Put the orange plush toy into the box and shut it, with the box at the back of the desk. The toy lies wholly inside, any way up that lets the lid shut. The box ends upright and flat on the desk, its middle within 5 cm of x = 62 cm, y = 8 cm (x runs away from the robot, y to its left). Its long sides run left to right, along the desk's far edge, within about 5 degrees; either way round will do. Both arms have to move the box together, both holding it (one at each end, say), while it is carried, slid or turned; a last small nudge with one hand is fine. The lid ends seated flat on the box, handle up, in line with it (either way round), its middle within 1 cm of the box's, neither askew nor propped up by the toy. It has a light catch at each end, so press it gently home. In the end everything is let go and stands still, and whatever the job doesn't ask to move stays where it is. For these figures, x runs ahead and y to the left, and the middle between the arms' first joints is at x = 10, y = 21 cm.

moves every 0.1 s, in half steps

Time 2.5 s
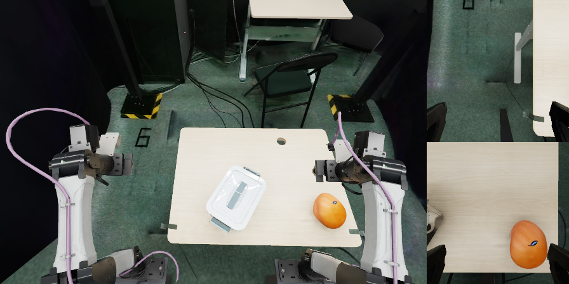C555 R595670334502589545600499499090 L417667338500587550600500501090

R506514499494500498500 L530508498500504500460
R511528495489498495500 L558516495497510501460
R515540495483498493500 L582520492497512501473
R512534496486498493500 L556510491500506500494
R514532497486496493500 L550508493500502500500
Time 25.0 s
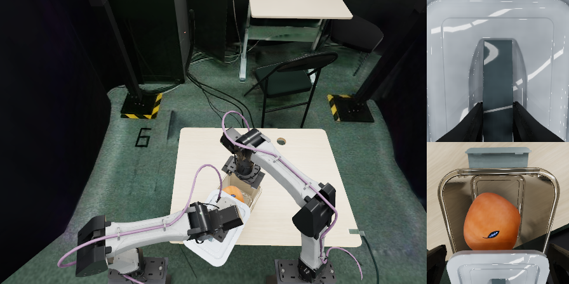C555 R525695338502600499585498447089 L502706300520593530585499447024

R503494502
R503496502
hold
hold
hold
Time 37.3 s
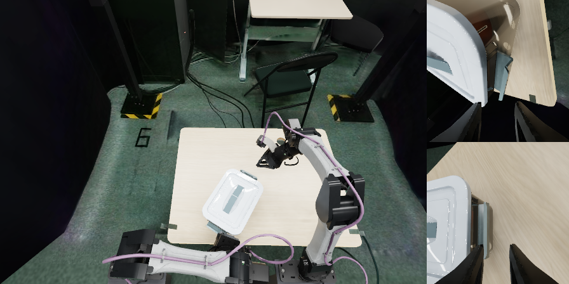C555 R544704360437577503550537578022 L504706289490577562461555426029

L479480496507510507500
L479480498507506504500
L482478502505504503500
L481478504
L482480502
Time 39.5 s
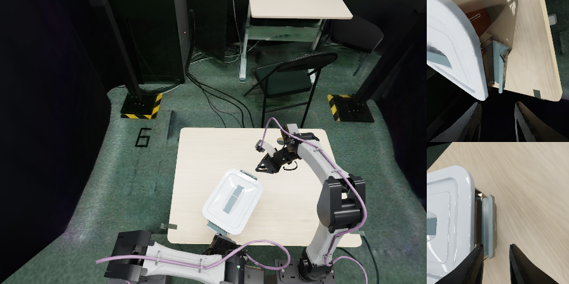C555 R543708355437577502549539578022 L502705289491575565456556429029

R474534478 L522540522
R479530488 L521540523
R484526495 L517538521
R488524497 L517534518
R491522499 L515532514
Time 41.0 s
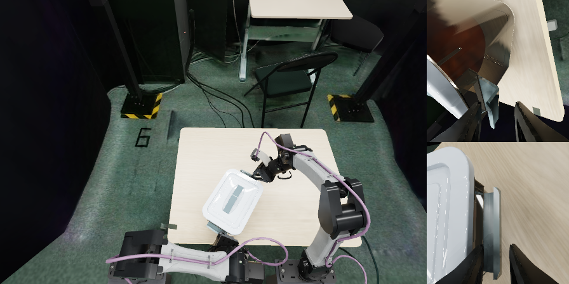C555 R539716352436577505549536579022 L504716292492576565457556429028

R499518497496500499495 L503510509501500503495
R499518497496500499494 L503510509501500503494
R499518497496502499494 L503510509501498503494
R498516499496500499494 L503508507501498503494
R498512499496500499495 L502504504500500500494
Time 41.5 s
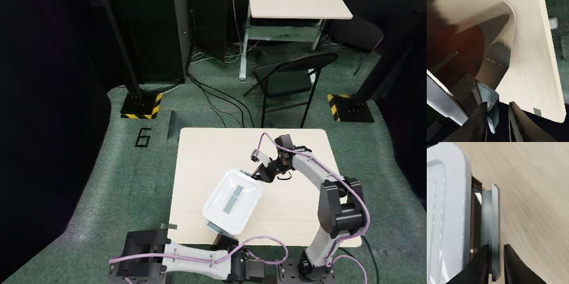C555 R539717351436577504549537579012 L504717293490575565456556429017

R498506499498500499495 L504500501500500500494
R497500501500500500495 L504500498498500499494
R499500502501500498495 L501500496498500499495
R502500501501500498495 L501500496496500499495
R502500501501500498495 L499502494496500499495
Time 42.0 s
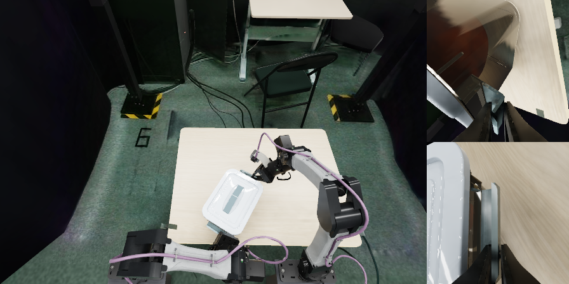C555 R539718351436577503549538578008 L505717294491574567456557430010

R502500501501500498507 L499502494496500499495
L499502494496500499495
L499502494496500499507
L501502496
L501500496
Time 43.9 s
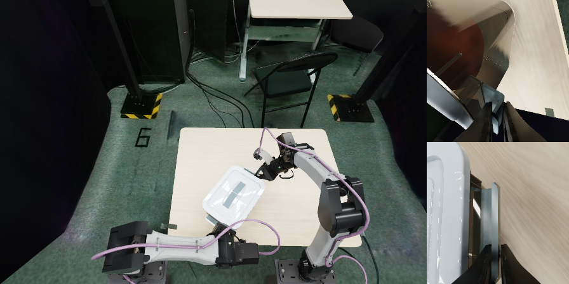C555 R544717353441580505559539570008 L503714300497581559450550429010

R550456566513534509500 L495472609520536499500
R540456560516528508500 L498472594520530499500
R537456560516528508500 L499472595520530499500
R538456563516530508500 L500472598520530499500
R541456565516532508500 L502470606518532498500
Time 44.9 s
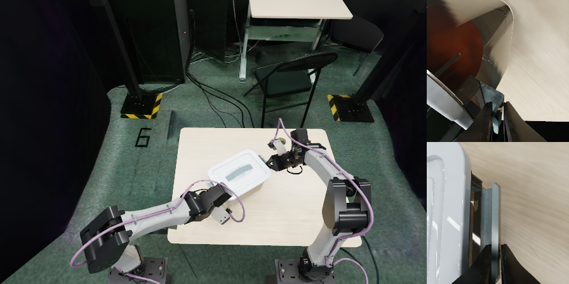C555 R557716366448582525581538544008 L499715332520582554427549452009

R538458559517530507500 L512470599519528493500
R541458561520530506500 L516472604519528493500
R543458562520530506500 L519472606519528493500
R544460565518532505500 L520470611515524491500
R541460565518534505500 L521468614514522490500
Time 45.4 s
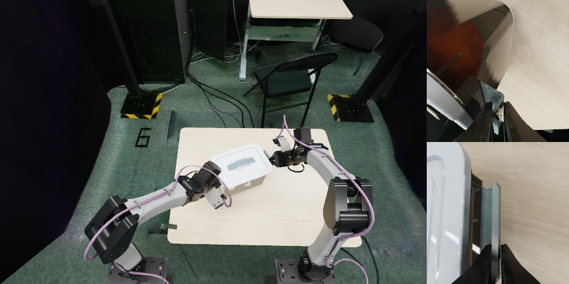C555 R562716372454582534588537530008 L499715348531581549421551466009

R541460565518534505500 L520468619512520489500
R534460558518528505500 L518468600513514487500
R530462556518526505500 L515468601509506482500
R529464555516526505500 L514468605504498479500
R530466556516528505500 L516468611501494477500
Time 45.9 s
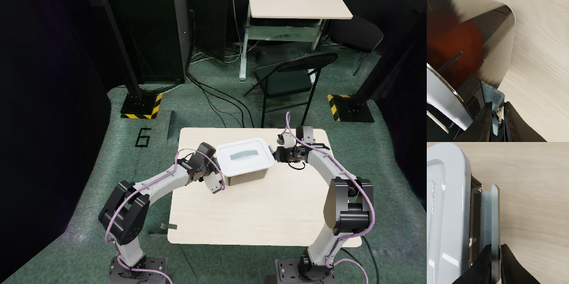C555 R566715377461582543592534518007 L501715360539581543420553473010

R529470555514528507500 L516472618499490476500
R523476549512528508500 L511476615499488476500
R517480543509524508500 L507478603500486478500
R513488535505520511500 L505486594500486481500
R508494527502518511500 L502490585503486485507
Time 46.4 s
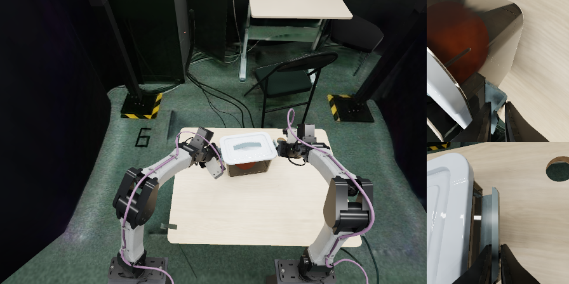C555 R571713385470579553595531506007 L504714374548580535425558469011

R506498523501516510500 L499494581504486486500
R503502517500514512500 L498498575503486488500
R505502515501512510500 L498502568504486491500
R502500511499508509500 L495504559504486493500
R498506506498504511500 L493510551506484494500
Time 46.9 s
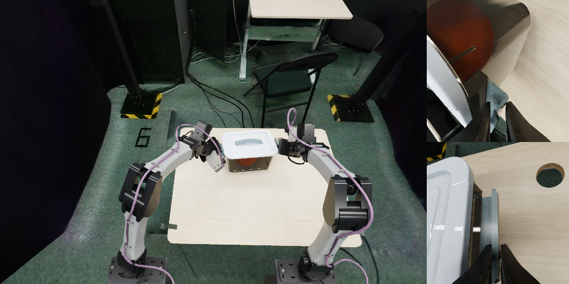C555 R573713388475578557595531499007 L506713381553578533428562468013

R496514502498502511500 L490516544507484497500
R496518502498502511500 L490520544507484497500
R496522502498502511500 L490526544507484497500
R496526499495502511500 L490530541507484497500
R495524497495502511500 L488530540505484496500
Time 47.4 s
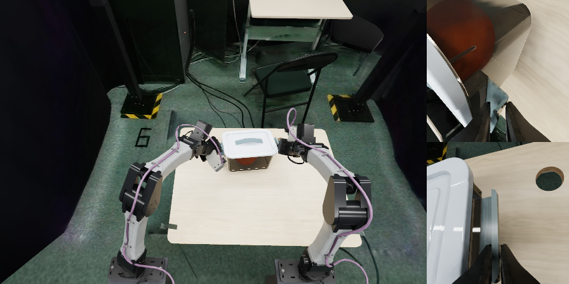C555 R573714389475577558595531499007 L506713382553578534428562469013

R494524494493502510500 L489530538504484498500
R494522491492502512500 L489528536503484499500
R495522489491502511500 L487528534503484499500
R495522489491502511500 L487530534503484499500
R495522489491500511500 L487530534503484499500
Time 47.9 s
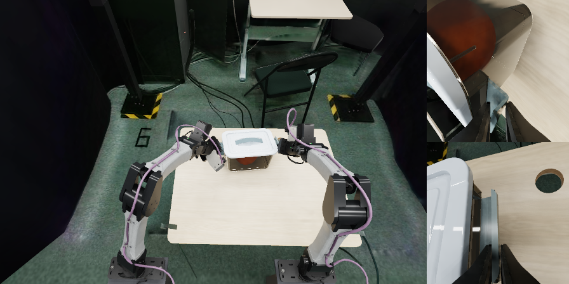C555 R573714390475577559595531499007 L506714382554577535429563469013

R493522488491500511500 L488528533503486499500
R491520485491500511500 L486526524500486500507
R490518482490498508500 L486524515496486502500
R489516481491498506500 L486524507495488504500
R490516482491498503500 L486524503492488504500
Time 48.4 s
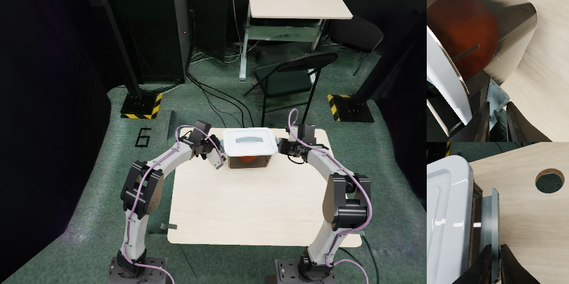C555 R574715390474576560594535498007 L507714386555574538431566471014

R491514485491498503500 L487524501492488504500
R493512486492496502500 L488522500492490504500
R493512486493496500500 L489522498491490503500
R493512488494496501500 L489522498491490503500
R493510488494498501500 L489522498491490503500
R495510489494498501500 L491520496491492503500
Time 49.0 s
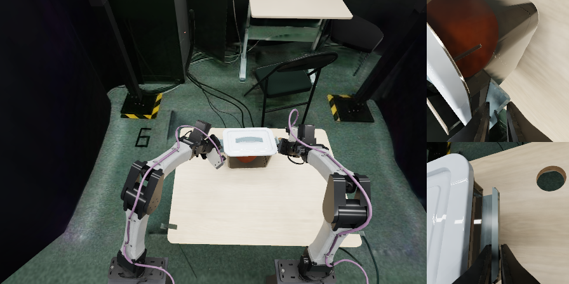C555 R573715390473576559593536497007 L506714387554574539431566471014

R495510489 L491520496491492503500
R494510491 L491520496492492502500
R496508492 L492520494492492502500
R496508492 L492520494492492502500
R496508492 L492520494492494502500
R496508492 L492518494492494502500
R497508493 L493518493492494502500
R497508493 L493518493492494502500
R497508493 L493518493492494502500
R496506495 L493518493492494502500
R496506495 L493518493492494502507
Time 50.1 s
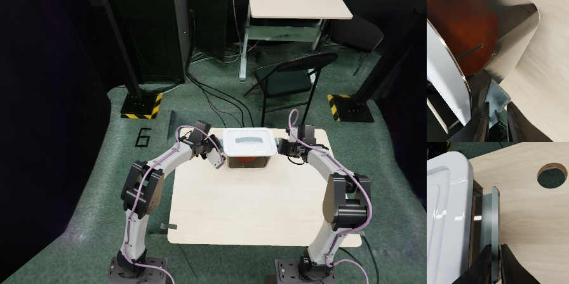C555 R573715389472576558593536497008 L506715387554574540431566470015

R496506495 L493518493492494502500
R496506495 L493518493492494502500
R498506496 L493518493492496502500
R498506496 L493518493492496502500
R498504499 L494516491492496502500
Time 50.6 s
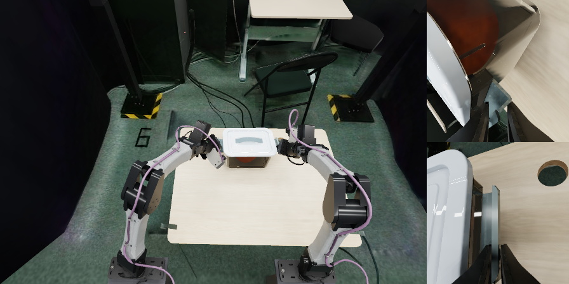C555 R573716389472577558593537496008 L506715387553574540432566469016

R498504499 L494516491493496503500
R498504499 L494516491493498503500
R498504499 L494516491493498503500
L494516491493498503500
L494516491493498503500
L494514491493498503500
L494514491493498503500
L494514491493498503500
L494514491493498503500
R499502502502498497490 L494514491493498503514
L494514491493498503507
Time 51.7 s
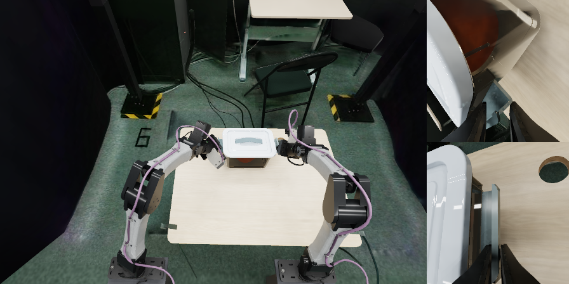C555 R572717388471578556593537497007 L505717387552575540434565464023

R499500504 L497510491497502505500
R506490513507502497493 L500490493502508504500
R508488517507502497493 L500490493504510505500
R508488517507502497493 L500488493504510505500
R508488517507502497493 L501488496505510503500
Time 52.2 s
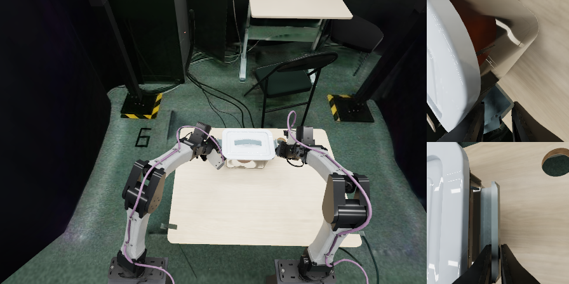C555 R572718387471579554593536498007 L505718387552576539434565462023

R507488514507502497493 L501480496505508503500
R507490514506502499493 L501472496503506502500
R508490513506502499493 L501464496
R508490513506502499493 L501454496
R508490513506504499515 L503440499
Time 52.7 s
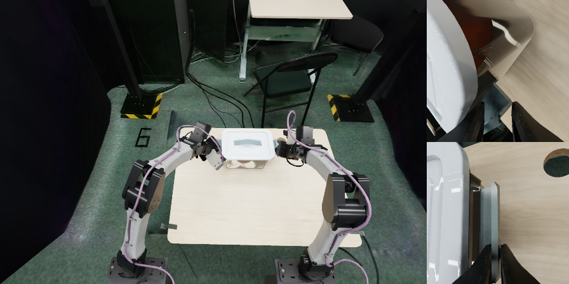C555 R571718387470579554593537498008 L504718386550578537431562463023

R509490511506504499515 L503428502506502499500
R509490511504504498513 L502406504509502497500
R509486511508502496500 L503388507512502493500
R507478512508500496500 L496368502515504491500
R505470511508500496500 L490350501519504489500
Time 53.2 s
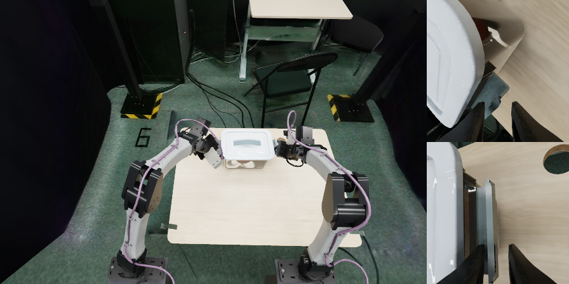C555 R571718387470579554592538496021 L502715384546583532429556458023

R505460511508500496500 L479342491520506487500
R505452511508500496500 L474340485522506485500
R504438512511498495500 L488368490522508485500
R503428514512498496500 L505396496520508487500
R505412511512498496500 L521420502519510486500
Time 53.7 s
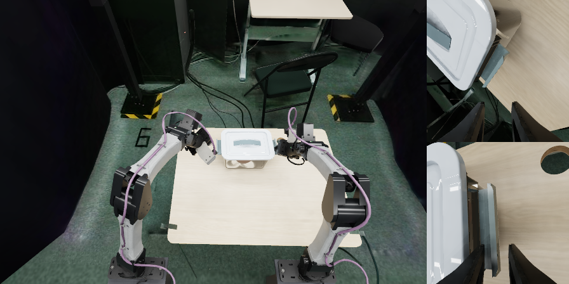C555 R572715387471581551593537495021 L494701382545583534429556457023

R510398507514498497500 L526432505519510486500
R516388501514498497500 L528430509519510486500
R520386494514498497500 L528428509520510484500
R524392492514498497500 L527430510519508486500
R517412492516496498500 L519442508518506488500
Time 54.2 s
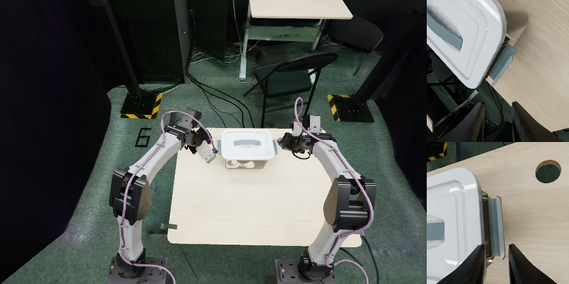C555 R574705387472581552593537493021 L495696382548580536430560461023

R514426490516494498500 L513460506513504492500
R512432489516494498500 L507482504507502497500
R514430493516494498500 L503502502
R515426495518494498500 L500512500
R513424499520494499500 L500514500
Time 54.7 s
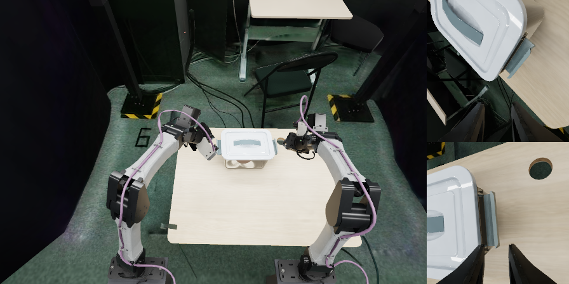C555 R577702384472582550593536492021 L496691383552576540432565465023

R511424498520494499500 L500514500
R510424499520494499500 L500514500
R510424499520494499500 L500514500
R506430502520494499500 L500512500
R503434502520494499500 L499512502
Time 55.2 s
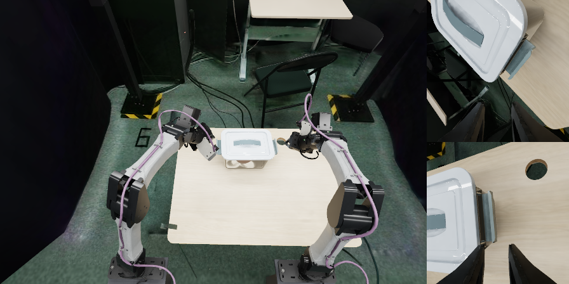C555 R579700383472582550593536492021 L497691383552576540432565465023

R499438504520494499500 L497512501
R499438504521494497500 L497512501
R500438507521494497500 L497510501
R500438507521494497500 L497508501
R500444507518494498500 L498506499
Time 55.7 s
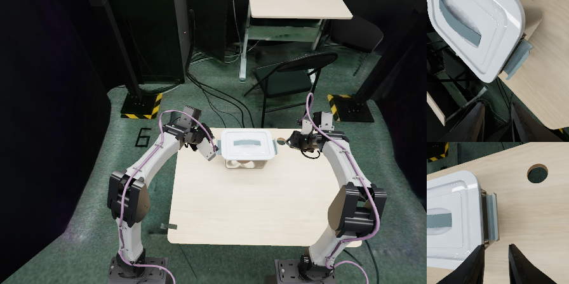C555 R579695383472580553593536495021 L497692383551576540432564465023

R500462507513496499500
R501484506507498500500
R499504504
R501508503
R501508503
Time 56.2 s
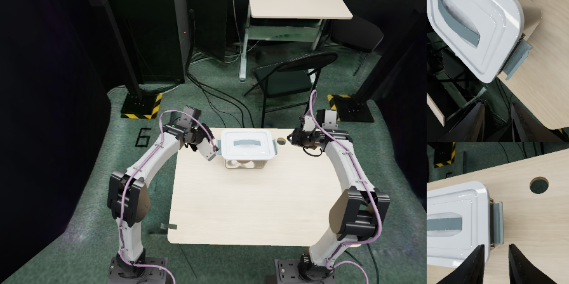C555 R579691384471577557593536498021 L497692383551577539431564464023

R500510500
R500510500
R501510498
R499512497
R499512497
R499510497
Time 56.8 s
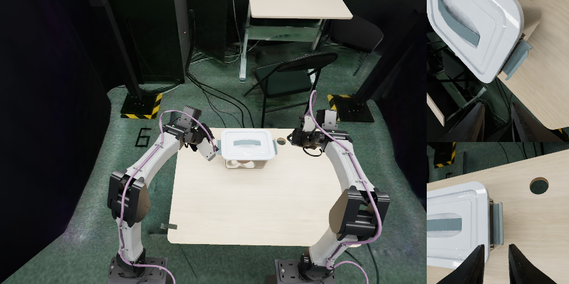C555 R579691384471577557593536498021 L497692383551577539431564464023

R501506498
R500504500
R500504500
R500504500
R500504500
R500504500
R500504500
R500504500
R500504500
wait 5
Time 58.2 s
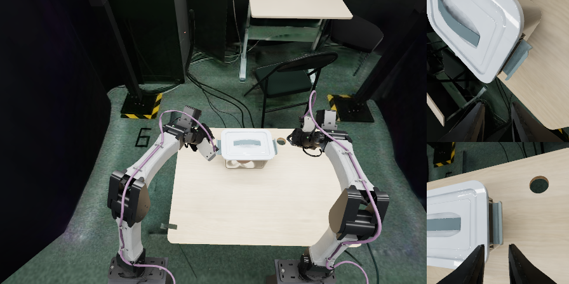C555 R579692384471577556593536498021 L497692383551577539431564464023

hold
hold
hold
hold
hold
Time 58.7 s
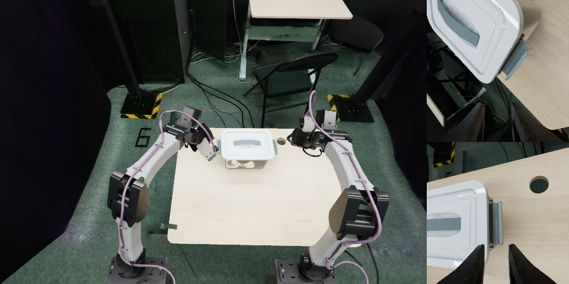C555 R579692384471577556593536498021 L497692383551577539431563464023

hold
hold
hold
hold
hold
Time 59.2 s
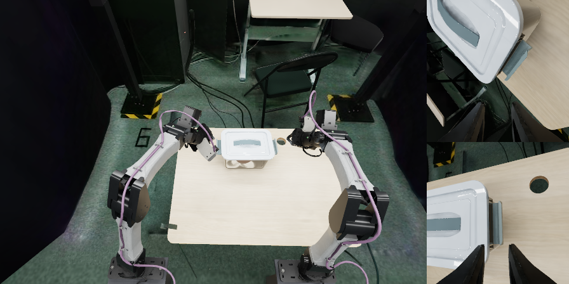C555 R579692384471577556593536498021 L497692383551577539431563464023

done
